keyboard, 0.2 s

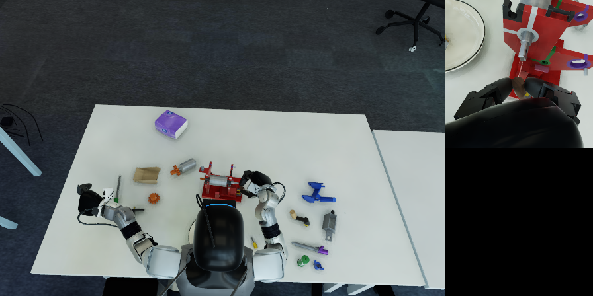R 106 960 464, -66 75 2, -9 -10 99, 15, tips -13 74 127, -13 97 125, -50 43 60. L -446 958 454, -12 59 80, -90 -40 16, 45, tips 10 55 126, 11 110 133, 45 40 55. Camera 1053, 2 83 56, 100 -3 0

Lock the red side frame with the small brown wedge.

R> a2 f1 w6 k4 e4 j5 x15 L> x3
